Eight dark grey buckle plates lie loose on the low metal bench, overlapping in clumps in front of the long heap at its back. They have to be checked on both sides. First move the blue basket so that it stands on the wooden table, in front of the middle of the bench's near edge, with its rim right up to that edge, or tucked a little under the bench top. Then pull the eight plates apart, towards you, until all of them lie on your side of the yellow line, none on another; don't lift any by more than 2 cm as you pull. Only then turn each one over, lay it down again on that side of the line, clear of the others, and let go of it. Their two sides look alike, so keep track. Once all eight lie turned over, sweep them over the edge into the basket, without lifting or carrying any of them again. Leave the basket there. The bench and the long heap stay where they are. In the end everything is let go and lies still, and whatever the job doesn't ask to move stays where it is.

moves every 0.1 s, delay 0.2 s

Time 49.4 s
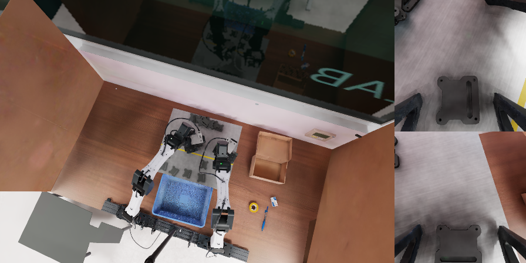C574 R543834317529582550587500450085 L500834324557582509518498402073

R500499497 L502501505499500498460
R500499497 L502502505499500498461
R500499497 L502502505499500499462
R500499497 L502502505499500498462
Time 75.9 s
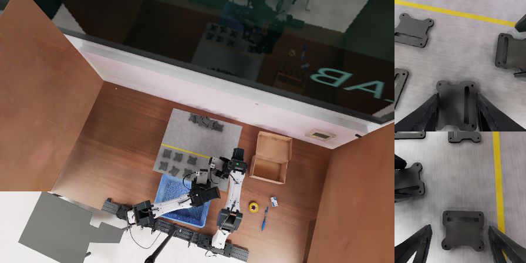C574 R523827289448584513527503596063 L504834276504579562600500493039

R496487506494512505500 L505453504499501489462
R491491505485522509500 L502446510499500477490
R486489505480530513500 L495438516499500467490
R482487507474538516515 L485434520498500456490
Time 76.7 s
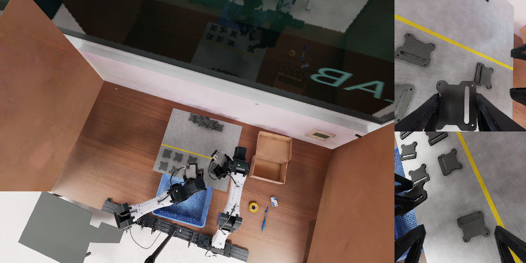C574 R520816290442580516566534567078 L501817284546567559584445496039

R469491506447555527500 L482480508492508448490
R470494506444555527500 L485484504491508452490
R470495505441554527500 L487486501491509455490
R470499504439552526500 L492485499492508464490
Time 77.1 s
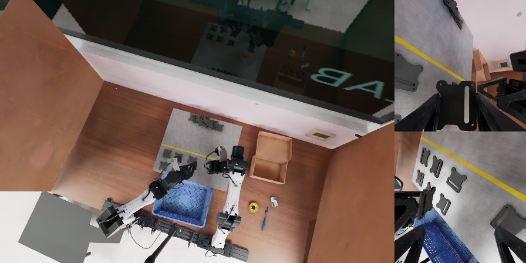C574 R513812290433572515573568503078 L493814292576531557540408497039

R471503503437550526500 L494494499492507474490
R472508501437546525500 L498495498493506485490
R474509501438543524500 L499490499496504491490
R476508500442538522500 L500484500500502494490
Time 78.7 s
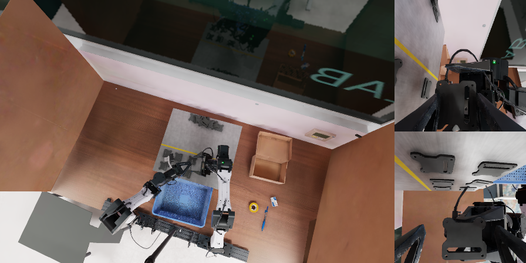C574 R492815292415551510487498401078 L490811292586505550504400504038

R493494498
R493494498
R494494498
R496495499
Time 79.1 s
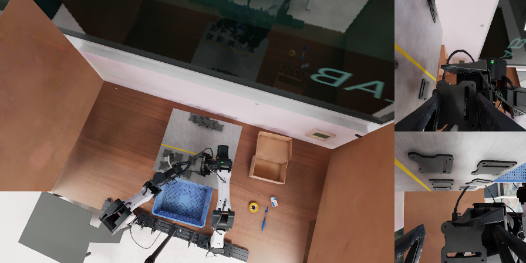C574 R491815292415551509487497401078 L491810293586504550503400502038

R498497500
hold
hold
hold
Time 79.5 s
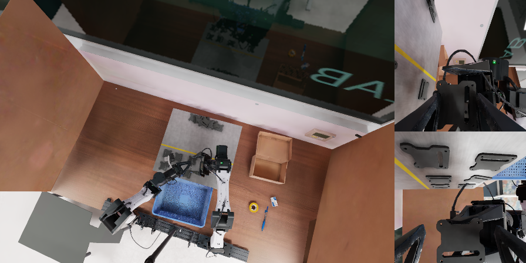C574 R490814291414550509487497401078 L491810293586504550503400502038

R500500500501499500460
R500500500501499500460
R500500500501500500460
R500500500500500500460
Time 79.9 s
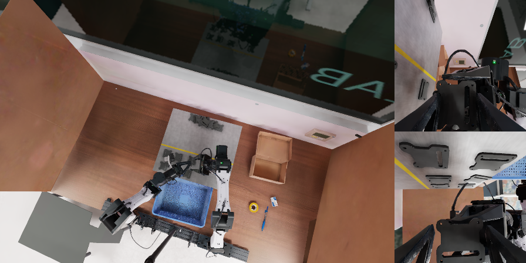C574 R490814291414550509487497401049 L491810293586504550503400502038

R500500500500500500460
R500500500500500500460
hold
hold
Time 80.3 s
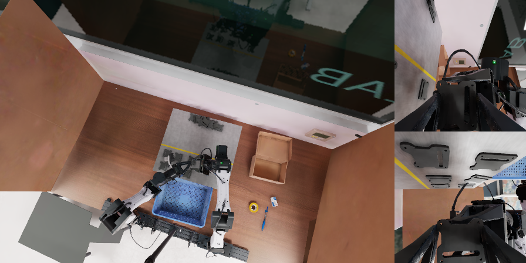C574 R490814291414550509487497401049 L491810293586504550503400502038

R506500499 L497501501499500501532
R511500499 L494501501499500501532
R516500497505497496490 L492500506500499504527
R519499496511494491490 L491499509501498508500
R520500494520489482490 L500496515503497516500
R519501491528485473490 L509491520506496522500
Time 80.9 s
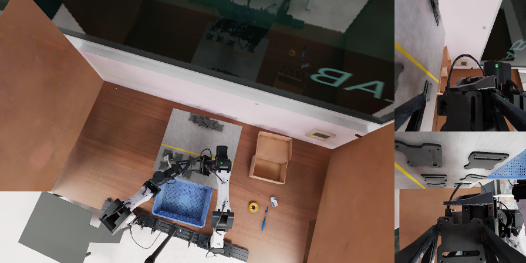C574 R491813289414551507491498400049 L489813295585510552509400505069

R521499487535479464490 L515490522511496529500
R524501483538475457490 L517493523514496536500
R527512483538469451490 L516505517515499544500
R534522483536467446490 L513516514515501550500
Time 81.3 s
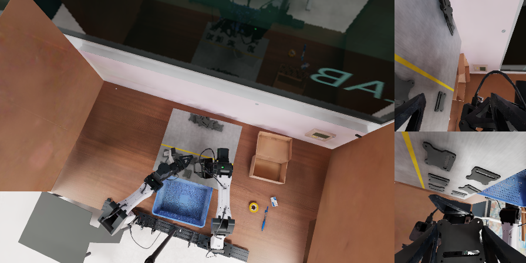C574 R495809285430570514512531406049 L493811301577533554537407504069

R543531485533467442490 L505524509516505553500
R548534485530468440490 L500525506517509554500
R551536485525470440490 L493528502516512553500
R552536485521473441490 L489529499514514551500
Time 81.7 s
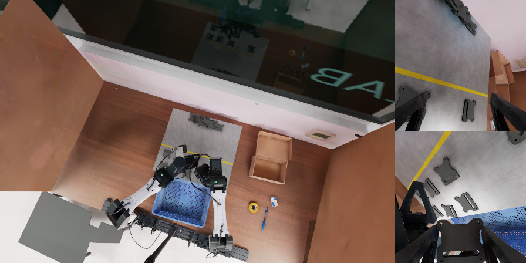C574 R503815279467589533565546440049 L496818303550568554583446490069

R550535486515478446490 L487528497512514544500
R547533485510482450490 L487526497510513538500
R539529489506488461490 L490525498507509526500
R531525491502493470490 L494524499505506517500
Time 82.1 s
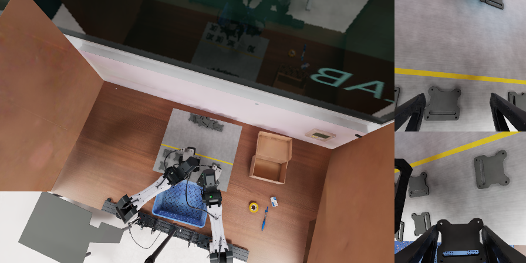C574 R512824276496588548591523465049 L494825302528579554595483475069

R523521494500497480490 L495524498503503510500
R516518496499499487490 L495526497501501508500
R512516497499501491490 L493531493499500508500
R510515498499501493490 L493532492498500507500
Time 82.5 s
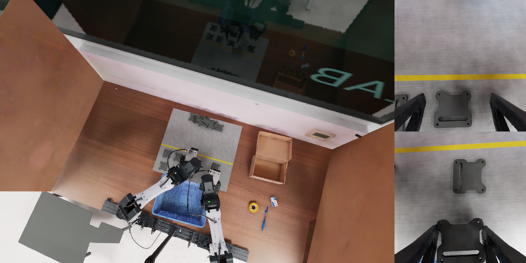C574 R517830274510585552596505473049 L494828303524578558595493470069

R509513498498502494490 L494528492498500507500
R508510498498502495490 L493524492498500507500
R508509498498502495490 L494521492498500506500
R508509498498502495490 L494520492498500506500
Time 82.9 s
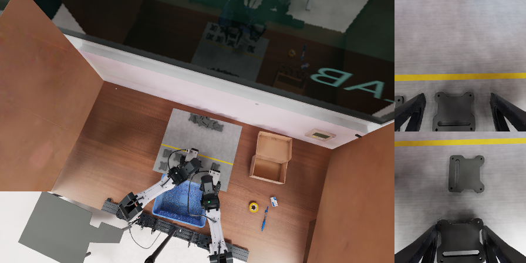C574 R518832274511585552596504474049 L493831303523578558595494470069

R508509498498502495490 L494520492498500506500
R508508499498502496490 L494520492498500506500
R506507499498502496490 L495517493498500505500
R505506499499501497490 L496510496499500503500
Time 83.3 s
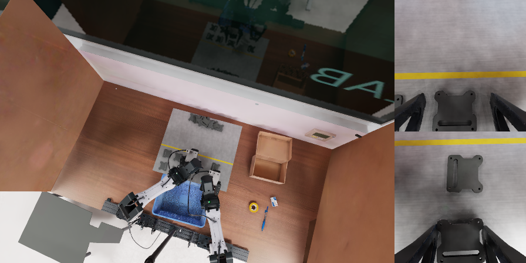C574 R519832273513585552596502473049 L493833302521579557595496470069

R503506499 L497505498
R501505499 L497505498
R500502500 L498505498
L498505498
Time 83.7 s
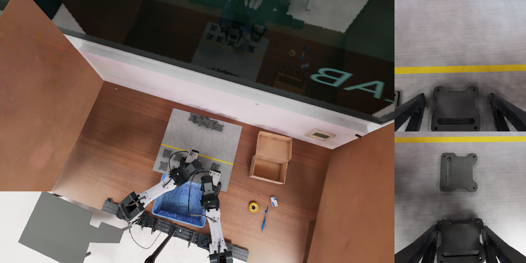C574 R520834273516585551596499472049 L493834302520579558595498470069

L498504498
L498505498
R499489500500500501516 L498504498499500502493
R499478500500500501516 L498504498499500503493
R499467502501500501514 L498504498499500503460
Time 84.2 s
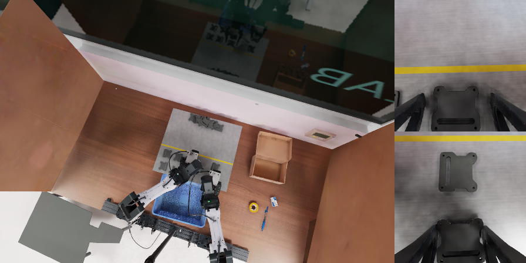C574 R520834272516585549596498472056 L493834302520579558595498470065

R498459507503500501500 L498503500500500502460
R494462510503503508500 L497489500500500502460
R489468511501505514500 L497476500499500502462
R481473513496511525500 L498464500499500499462
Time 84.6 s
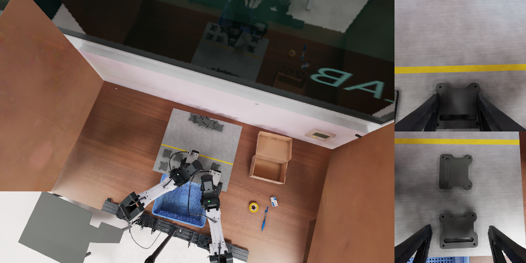C574 R520825272515587547596499472063 L492834301518580557595500470039

R474474515491516534500 L504454503500499492462
R470471518488524543515 L509447504500498478490
R466469519485529549515 L511440504499496465490
R463471519480534554507 L507436502497494453490
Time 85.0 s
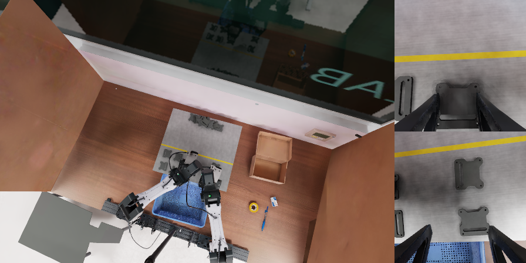C574 R513819275496594533588519456074 L491831298519583552595497469039

R461474519476537557500 L502440496493493447490
R463479520471539557500 L502451490489494443490
R465482520467540557500 L502459486486495441490
R471484521466538554500 L502468483484497440490
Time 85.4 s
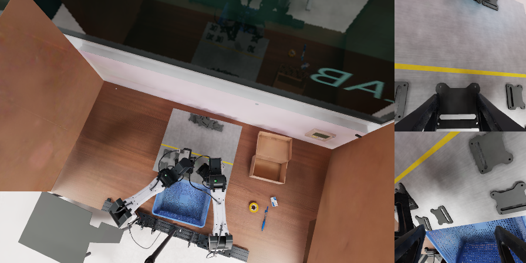C574 R505815281458590514550535421078 L491819300554565553583448479039

R476486521465536551500 L502472482483498441490
R482485520468531545500 L501477482482499446490
R487485518470527541500 L500480483482500450490
R492483513478520531500 L499480487485500460490
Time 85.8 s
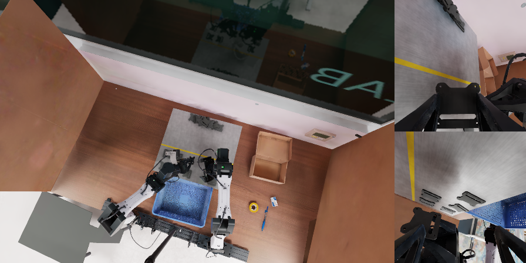C574 R499817287427568507505516401078 L491815296581528552539409489039

R495482510485514523500 L499486492486500469490
R494482507492508515500 L500491497489500481490
R493485506496505510500 L501488500494500489490
R488487506498504507500 L501483501498501493490
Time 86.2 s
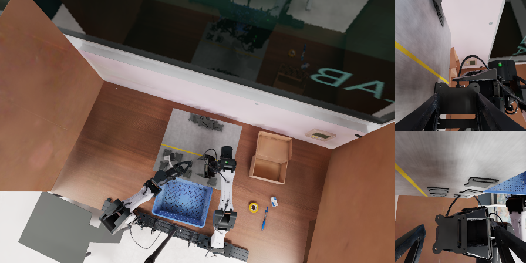C574 R496816289417555507491500400078 L490816293585512551512401502039

R481488507499503506500 L501480501502501494490
R479489503497503505500 L502479501503501494490
R478488498496502505500 L501480501503501495490
R486486497497502505500 L501482501503501496490
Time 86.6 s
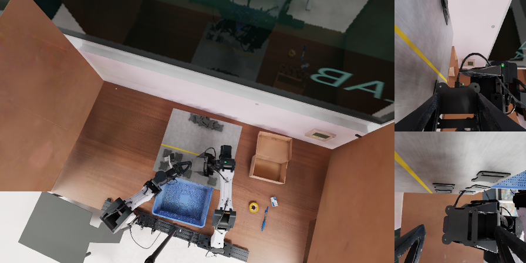C574 R493816292416554509489500401078 L490816293585511551510401505039

R493483496498502505500 L501483502503501496490
R497482497500501504500 L500483502504500496490
R497482497501501504500 L500484503503500497490
R497482497501501504500 L500487502503500498490
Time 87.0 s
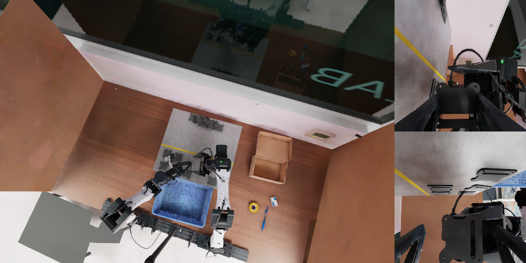C574 R491817292416554508488497401078 L491814293586509550508400504039

R497482497501501504500 L501491502
R498483497501500504500 L501497501
R498486497501500503500
R499491500
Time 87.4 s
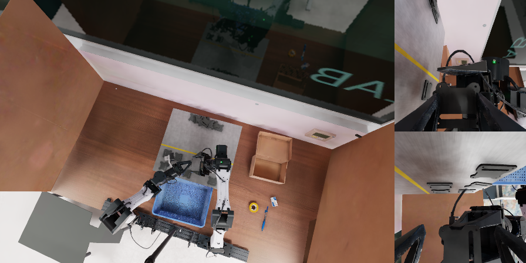C574 R490815291415552509488497401078 L491811293586506550506400502039

R500494501
R501496501
R501498501
R501498501
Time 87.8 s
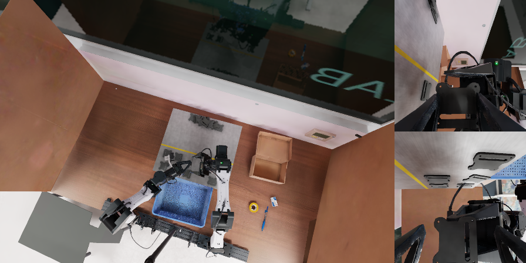C574 R490813291414550509488497401078 L491811294586506550506400502039

hold
hold
hold
hold
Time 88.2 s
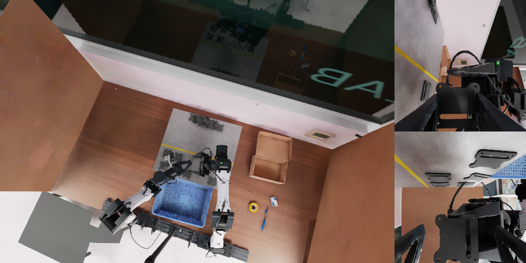C574 R490813291414550509488497401078 L491811294586506550506400502039

R500501500500500500460
R500501500500500500460
R500501500500500500460
R500502499499500500460 L499502501
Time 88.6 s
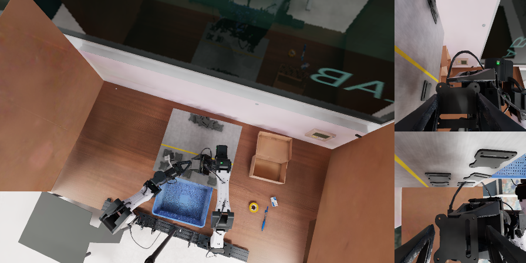C574 R490813292414550510488499401043 L491811293587506549506400502039

R500502499499500500460 L499502501
R500501499499500500460 L499502501
R500502499499500500460
hold
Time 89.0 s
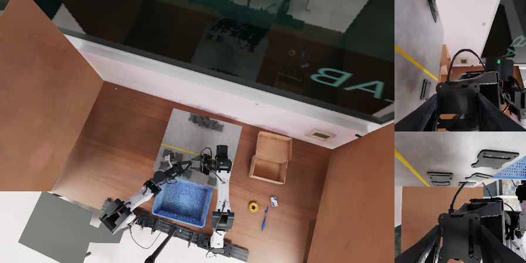C574 R490813292414550510488499401043 L491811293587506549506400502039

hold
R505502499 L496501501500499500532
R510502498 L493501502500499500532
R515502498504497498490 L487501502499499500526
R519501504513494497490 L484501500
R518502508525488493490 L487501496
R514506510532482490490 L492503492498503500500
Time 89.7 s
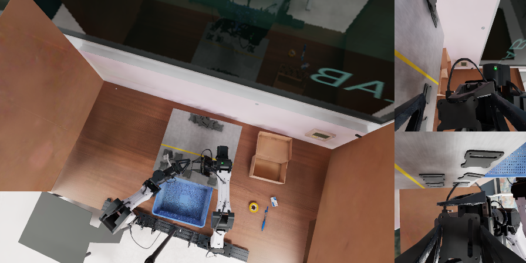C574 R492811288414550507490497401042 L488810296585505552506400501069

R510509510540475487490 L496506490498503501500
R510511511546471485490 L497507490498503501500
R511516511551465482490 L498506491498503501500
R512517511554461480490 L498506491497503501500
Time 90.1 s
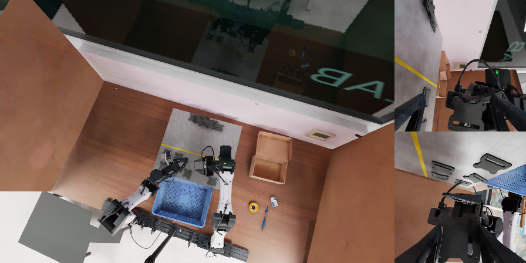C574 R495808290417555510514537408042 L486809297585505553506400500069

R512519512557455478490 L498506492497502502500
R513521512559451477490 L500504494498501502500
R514526512560448476490 L506502498499499508500
R514529512559445475490 L512503502499497515500
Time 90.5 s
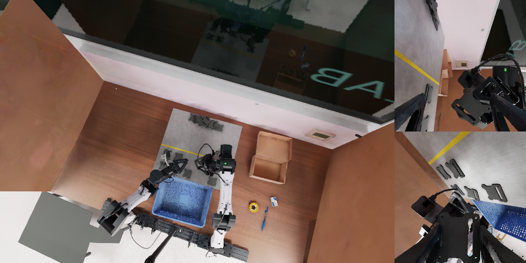C574 R498808291423563511548568445042 L486810295585507551507400501069

R514531511557443475490 L518493505503496523500
R513533512556442475490 L523479506509496526500
R512535512552442475490 L520478503514498533500
R511538509546443475490 L515484500517500539500
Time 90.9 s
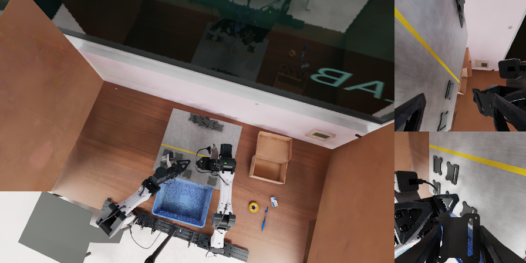C574 R502812293432572514573565518042 L489818294580535549534407511069

R510537506540446477490 L506492495519503545500
R510536506536449479490 L501500492520506548500
R509535505530455481490 L494513490520510550500
R507534505526460483490 L488519490520512551500
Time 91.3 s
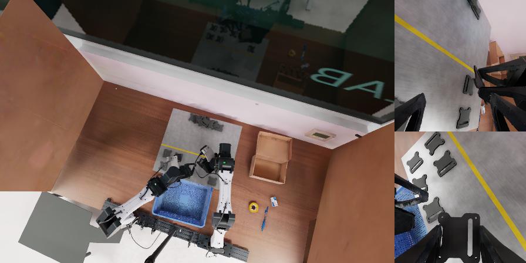C574 R505819295441579515559529575042 L491817288559564549574432500069

R505532503518470487490 L485519491520514546500
R503529502511479491490 L485516493519514542500
R502526501506487494490 L489514497515511532500
R500524502504492496490 L494513501512508523500
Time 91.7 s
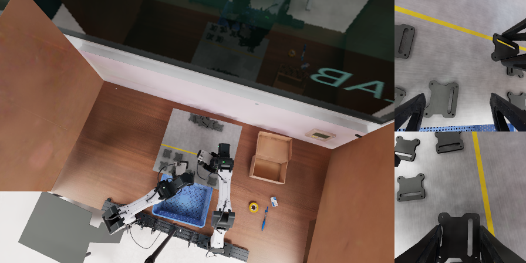C574 R507827295446583515534505594042 L485827280527581551596482477069

R500523501502495497490 L499513504509504513500
R499520500501496498490 L500516503506502508500
R499515500500497498490 L500519502504501506500
R499511501501497498490 L499522500502501506500
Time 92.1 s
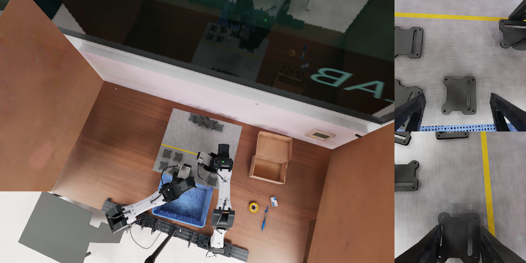C574 R507831296447584515531503595042 L484829281522580556596494472069

R499510502501497499490 L500519499502500505500
R499510501 L500516499502500505500
R499509501 L500512499502500504500
R499509501 L500511499501500504500
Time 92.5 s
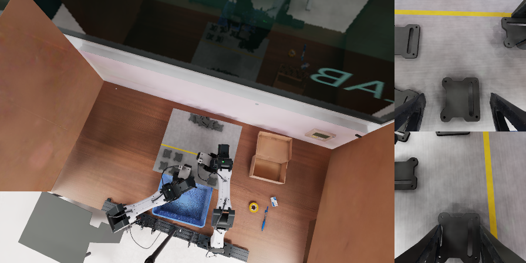C574 R507831295447584515530502595042 L484833281521580556596496471069

R499508501 L501509499501500504500
R499507500 L501509499501500504500
R500507500 L501509499501500504500
R500506500 L501509499501500504500
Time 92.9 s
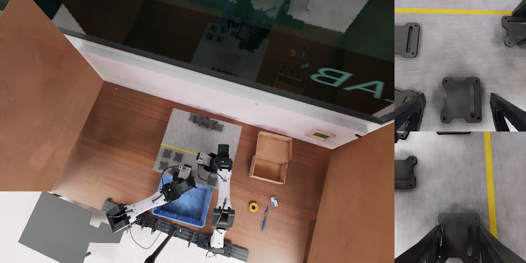C574 R507832296447584515528501596042 L483833281520580556596496471069

R500505501 L501507499501500503500
R500504500 L501503499
R500504500 L500503499
R500503500 L500503499
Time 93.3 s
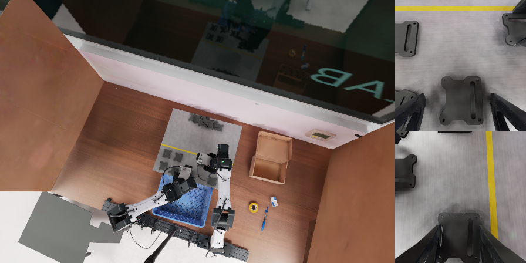C574 R507833296447584514528501596042 L484834281519580558596499471069

L500503499
L500503499
L500503499
L500503499
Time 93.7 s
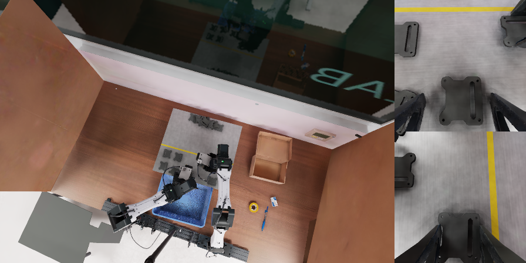C574 R507834296447584514528501596042 L484834281518579558596499471069

L500503499
R500489500500501500524 L500503499499500499489
R500478500500501500524 L500503499498500498489
R500469502501501500520 L498503499498499499460
R500463506503501499500 L497503499498499499460
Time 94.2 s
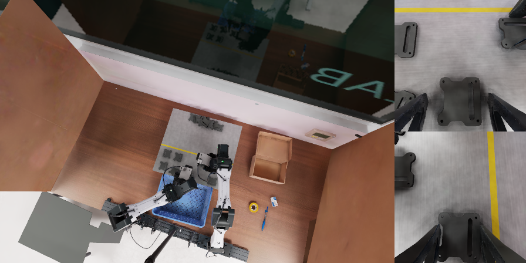C574 R507831295447584512528503596064 L485834281520579558595498470051

R499471505499506502500 L496488499499499500460
R499480504494512504500 L497474499499500500460
R497484501486522508500 L499461500499500496460
R495482500480530512500 L505451504500499490490
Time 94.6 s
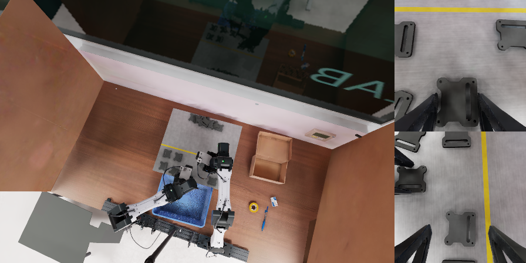C574 R506824295447584513533506594064 L482834280516582555596501471042

R493477500474538515514 L511444509499498476490
R493474501470544518514 L513437514498496464490
R493474501465550519507 L513438517496494453490
R492474499460554521500 L510447512492495449490
